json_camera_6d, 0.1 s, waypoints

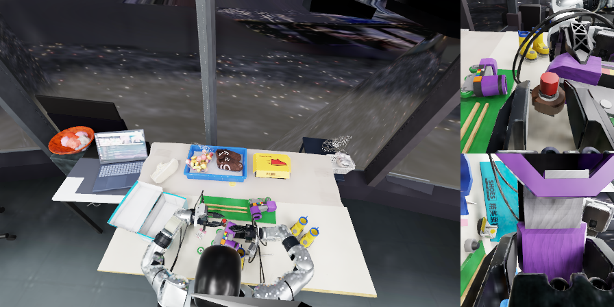R 3 330 858, -100 -6 3, 2 -68 -74, 51. L -36 287 870, 99 12 9, -3 74 -68, 28. Camera 1019, 3 -67 -74
{"right": {"position": [0.003, 0.330, 0.858], "rotation": [-0.064, 0.733, -0.677, 0.023, -0.677, -0.736], "gripper": 0.051}, "left": {"position": [-0.036, 0.287, 0.870], "rotation": [0.150, -0.666, -0.731, -0.029, 0.736, -0.677], "gripper": 0.028}}

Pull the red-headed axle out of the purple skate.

{"right": {"position": [0.003, 0.330, 0.858], "rotation": [-0.050, 0.730, -0.681, 0.017, -0.681, -0.732], "gripper": 0.010}, "left": {"position": [-0.027, 0.289, 0.868], "rotation": [0.151, -0.660, -0.736, -0.034, 0.741, -0.671], "gripper": 0.028}}
